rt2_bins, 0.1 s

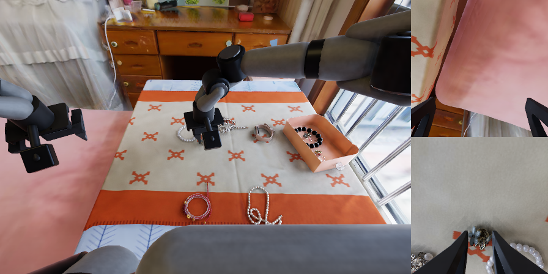R 452 63 17, 0 0 -100, -22 97 0, 24. L 361 400 106, 23 10 -97, -43 90 -1, 89. Base. Camera 65 61 438, 69 -1 -73, -1 -100 0

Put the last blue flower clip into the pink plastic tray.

0 127 129 128 129 128 129 203 128 128 128 128 128 128 3 128 128 128
